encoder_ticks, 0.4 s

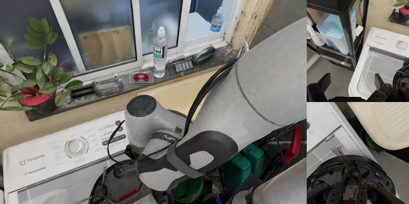R joints -15 -2 42 -155 6 154 77, 362 -149 286, -1 2 -100, -83 -56 0, 25. L joints 4 -64 6 -160 1 127 7, 355 379 613, 52 -1 -86, -1 -100 1, 88. Camera 148 0 994, 46 -40 -79, -66 -75 0
1881,2029,2523,280,2113,3800,2926,25,2093,1317,2112,223,2058,3490,2128,88

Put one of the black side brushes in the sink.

1850,1936,2433,271,2171,3735,2844,0,2093,1317,2112,223,2058,3490,2128,88
